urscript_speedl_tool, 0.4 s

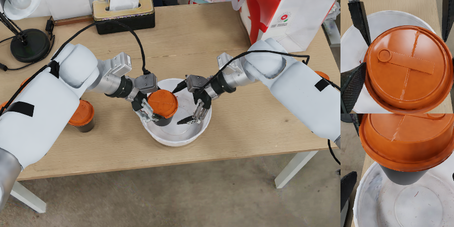R 11 836 435, -76 64 -11, -14 0 99, 98. L -20 811 434, 64 76 8, 13 0 -99, 86. Camera 1004, 0 89 45, 100 0 0

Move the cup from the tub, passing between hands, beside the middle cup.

speedl(in_tool([-0.024, 0.000, -0.107, -0.06, 0.00, 0.04]), a=5) # right
rq_move(0) # right
speedl(in_tool([-0.080, 0.008, -0.068, 0.09, 0.00, -0.12]), a=5) # left
rq_move(138) # left
